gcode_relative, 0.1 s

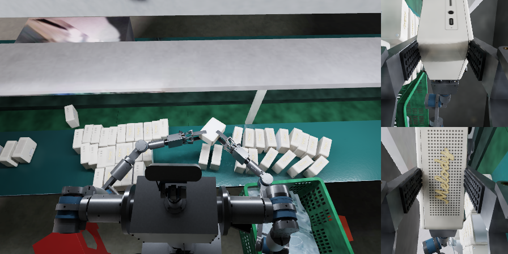R 479 -208 232, 74 67 -1, -1 0 -100, 46. L 479 -127 232, 25 -97 -1, 1 -1 100, 46. Camera -185 -38 1352, 54 -1 -84, 1 -100 2

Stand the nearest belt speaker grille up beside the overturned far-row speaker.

T1 G91 G1 X0.0 Y0.2 Z1.2 A-0.1 B-0.2 C0.0 S0.2
T2 G91 G1 X0.2 Y0.0 Z0.5 A0.0 B0.0 C0.0 S81.0
